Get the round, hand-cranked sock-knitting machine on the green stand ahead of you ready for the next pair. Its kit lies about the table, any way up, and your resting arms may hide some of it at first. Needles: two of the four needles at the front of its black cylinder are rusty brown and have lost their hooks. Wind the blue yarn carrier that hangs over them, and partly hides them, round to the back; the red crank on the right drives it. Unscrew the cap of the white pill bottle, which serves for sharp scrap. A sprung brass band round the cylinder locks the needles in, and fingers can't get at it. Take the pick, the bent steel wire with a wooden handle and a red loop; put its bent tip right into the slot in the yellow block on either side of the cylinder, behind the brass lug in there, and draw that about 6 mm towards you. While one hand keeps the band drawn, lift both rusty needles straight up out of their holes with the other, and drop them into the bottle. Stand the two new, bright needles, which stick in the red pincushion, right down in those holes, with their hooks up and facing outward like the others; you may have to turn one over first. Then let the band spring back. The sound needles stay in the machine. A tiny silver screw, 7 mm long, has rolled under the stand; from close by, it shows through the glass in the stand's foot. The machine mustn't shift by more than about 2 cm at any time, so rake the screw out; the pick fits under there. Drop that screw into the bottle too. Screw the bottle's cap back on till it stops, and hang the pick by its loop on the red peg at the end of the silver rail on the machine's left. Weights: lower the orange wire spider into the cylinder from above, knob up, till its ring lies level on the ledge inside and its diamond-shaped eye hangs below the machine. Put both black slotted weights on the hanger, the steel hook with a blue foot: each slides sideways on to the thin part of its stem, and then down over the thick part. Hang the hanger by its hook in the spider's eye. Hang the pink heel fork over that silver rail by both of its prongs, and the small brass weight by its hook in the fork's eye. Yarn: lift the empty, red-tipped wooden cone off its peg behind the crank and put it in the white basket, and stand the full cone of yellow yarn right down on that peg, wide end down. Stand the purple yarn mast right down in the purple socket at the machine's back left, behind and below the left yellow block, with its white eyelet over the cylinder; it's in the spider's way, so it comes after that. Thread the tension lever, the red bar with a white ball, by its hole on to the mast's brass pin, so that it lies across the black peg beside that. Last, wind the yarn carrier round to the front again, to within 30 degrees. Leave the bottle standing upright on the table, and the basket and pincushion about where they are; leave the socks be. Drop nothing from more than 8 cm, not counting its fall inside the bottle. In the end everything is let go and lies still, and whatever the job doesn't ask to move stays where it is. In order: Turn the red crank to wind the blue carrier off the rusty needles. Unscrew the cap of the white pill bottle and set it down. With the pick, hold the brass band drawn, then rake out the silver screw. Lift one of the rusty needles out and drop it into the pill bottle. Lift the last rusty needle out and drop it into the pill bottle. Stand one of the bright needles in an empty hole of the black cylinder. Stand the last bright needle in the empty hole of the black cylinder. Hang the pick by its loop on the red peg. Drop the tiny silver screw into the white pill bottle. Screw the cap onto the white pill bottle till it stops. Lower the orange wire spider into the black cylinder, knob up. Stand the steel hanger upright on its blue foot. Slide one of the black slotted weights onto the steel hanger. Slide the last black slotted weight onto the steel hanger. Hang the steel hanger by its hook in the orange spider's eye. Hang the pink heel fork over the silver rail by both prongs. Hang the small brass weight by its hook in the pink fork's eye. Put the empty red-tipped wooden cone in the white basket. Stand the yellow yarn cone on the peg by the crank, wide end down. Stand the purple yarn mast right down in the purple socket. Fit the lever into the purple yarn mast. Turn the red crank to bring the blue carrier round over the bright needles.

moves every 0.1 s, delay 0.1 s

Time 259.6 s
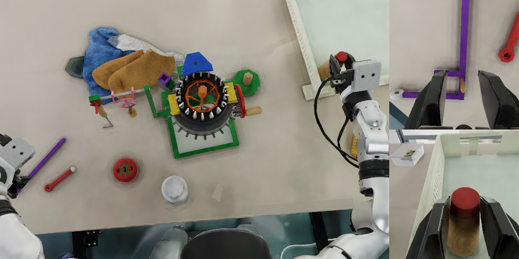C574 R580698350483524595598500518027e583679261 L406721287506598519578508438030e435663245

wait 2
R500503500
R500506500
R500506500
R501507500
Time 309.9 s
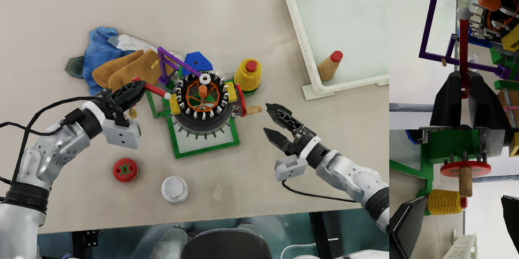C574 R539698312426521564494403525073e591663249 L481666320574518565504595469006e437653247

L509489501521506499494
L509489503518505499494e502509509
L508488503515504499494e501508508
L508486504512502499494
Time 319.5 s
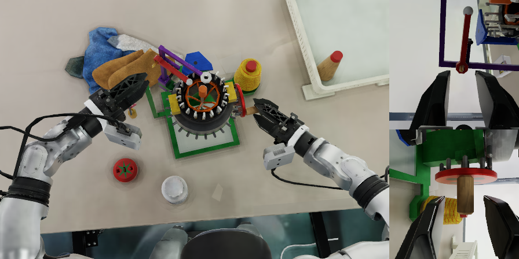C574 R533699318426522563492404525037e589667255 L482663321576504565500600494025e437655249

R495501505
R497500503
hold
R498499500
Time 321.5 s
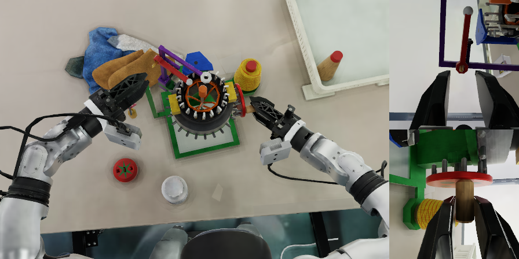C574 R531696321425522563493404525016e588668257 L482663321576504565500600494025e437655249

R497487514
R496490517
R497494518
R497498518
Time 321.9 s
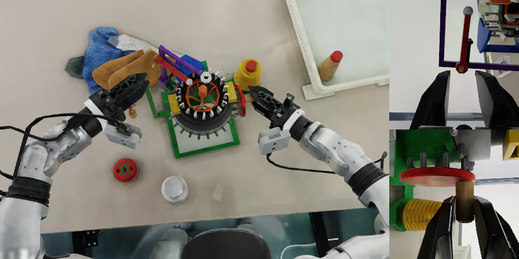C574 R530693326426522563493403525016e586668260 L482663321576504565500600494025e437655249

R497502517
R498506516
R498508515501499500490
R498512512
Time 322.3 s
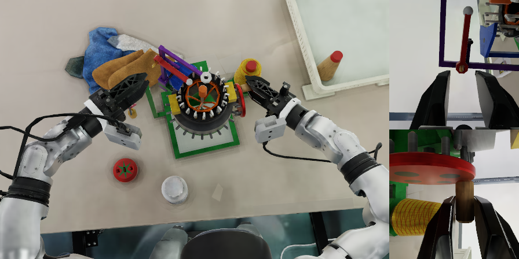C574 R529695332426522563493404526016e582671264 L482663321576504565500600494025e437655249

R498514509
R499515506
R499516503
R500517498
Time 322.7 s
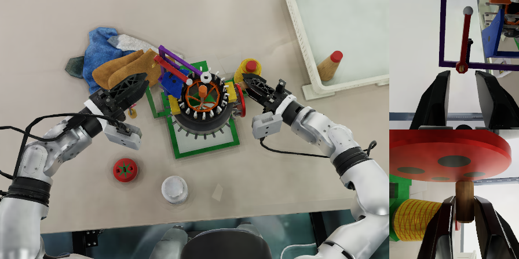C574 R528700334425521562493403525016e580674267 L482663321576504565500600494025e437655249

R501517495
R501517490
R503519486
R503516482
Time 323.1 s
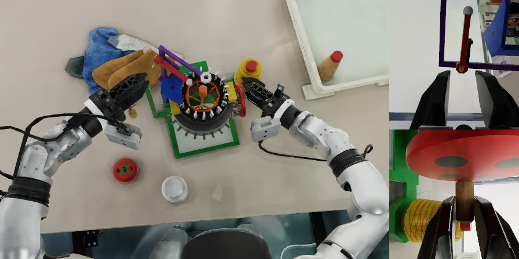C574 R529706332425521563494403525016e580676266 L482663321576504565500600494025e437655249

R503509481
R503503482
R503499482
R503494483
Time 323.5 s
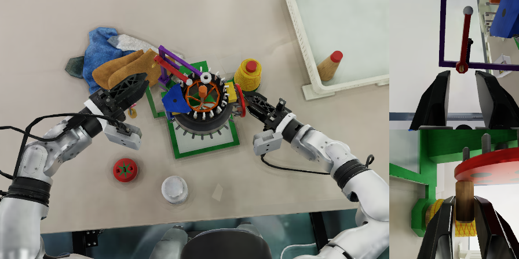C574 R530708325425522562493404526016e583675262 L482663321576504565500600494025e437655249

R503491484
R502487486
R502485489
R501483493
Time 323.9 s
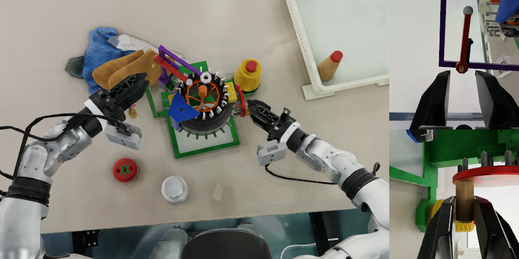C574 R531704320425521562493403525016e587672258 L482663321576504565500600494025e437655249

R500482496
R500482500
R499481503
R499483507
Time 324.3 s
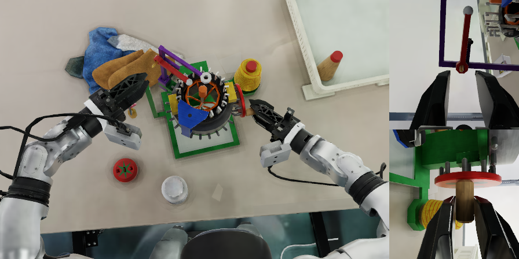C574 R531699319425522562493403525016e588669257 L482663321576504565500600494025e437655249

R498483510
R498488511
R498491511
R498493510
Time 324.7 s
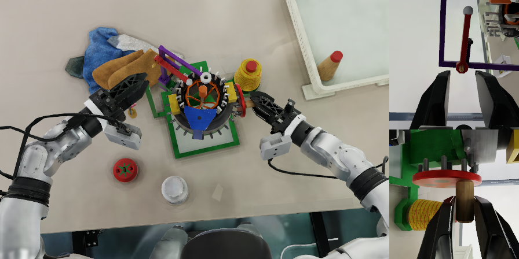C574 R531694323425522562493403525016e587668258 L482663321576504565500600494025e437655249

R498495508
R498496508
R498497509
R498498508
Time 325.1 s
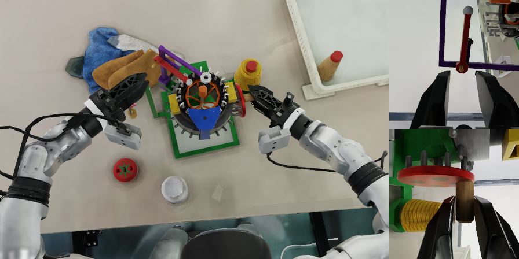C574 R530693326425522562493403525016e586668259 L482663321576504565500600494025e437655249

R499498505
R499499502
hold
hold
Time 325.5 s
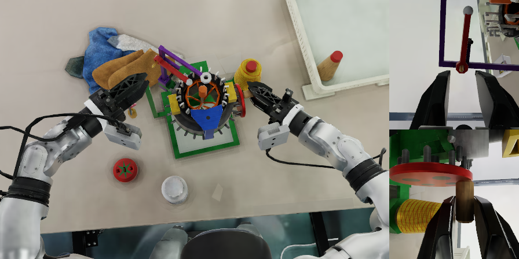C574 R530693327425522562493403525016e585668260 L482663321576504565500600494025e437655249

hold
R499499501500500501519
R499499500500500501519
R500499500500500501514
hold
R509497494
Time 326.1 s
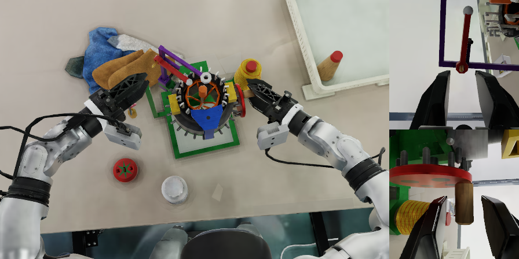C574 R529693327425521562493403525033e586668260 L482663321576504565500600494025e437655249

R516495487
R518495481
R514497481
R511498485
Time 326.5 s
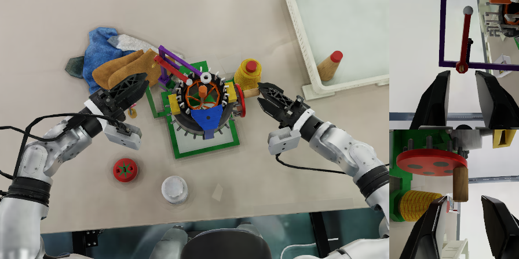C574 R536691322425521563493403524033e588665256 L482663321576504565500600494025e437655249

R509498488
R507499490
R507500491
R506501492
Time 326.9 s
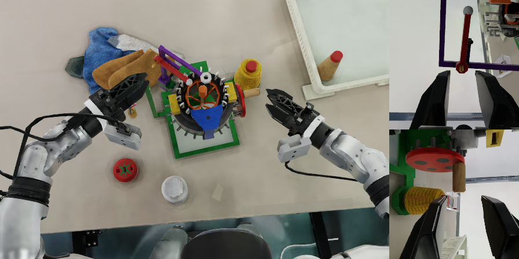C574 R539689319425521563493403524033e590663252 L482663321576504565500600494025e437655249

R506501492
R506501493
R507502493
R505503495
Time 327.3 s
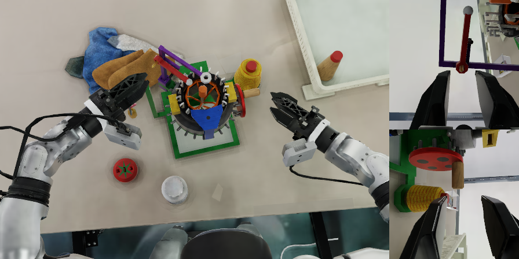C574 R541689317425520562493403523033e591662250 L482663321576504565500600494025e437655249

R503503497
R502504498
R502504498
R502504498
R502504498
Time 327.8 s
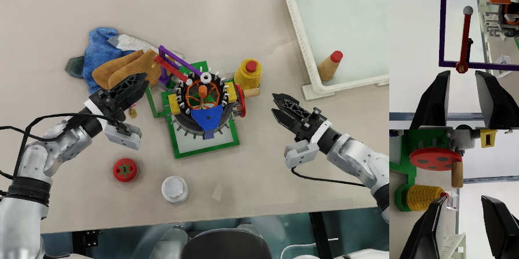C574 R541688317424520562493403523033e591662250 L482663321576504565500600494025e437655249

R502504499
R501503499
R501502499
hold
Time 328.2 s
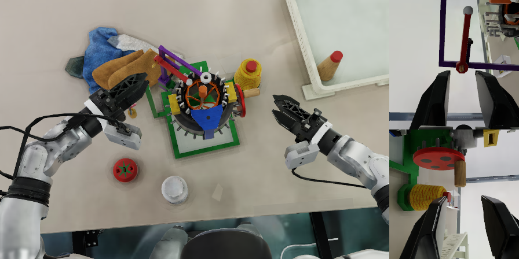C574 R542689317425521562494403524033e591662250 L482663321576504565500600494025e437655249

hold
hold
hold
hold
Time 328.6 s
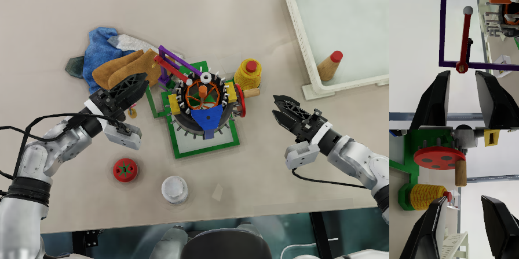C574 R542689316425521562494403524033e591662249 L482663321576504565500600494025e437655249

hold
hold
hold
hold
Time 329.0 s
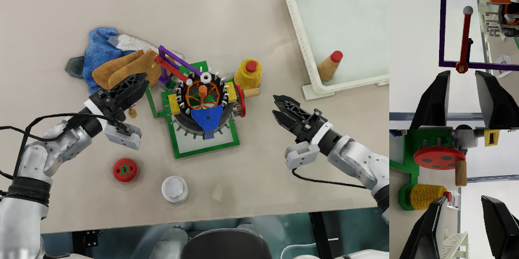C574 R542689316425521563494403524033e591662249 L482663321576504565500600494025e437655249

hold
hold
hold
hold
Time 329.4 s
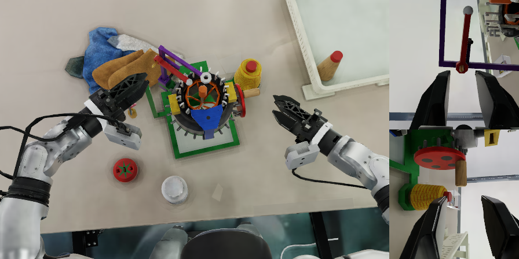C574 R542689316425521563494403524033e591662249 L482663321576504565500600494025e437655249

done
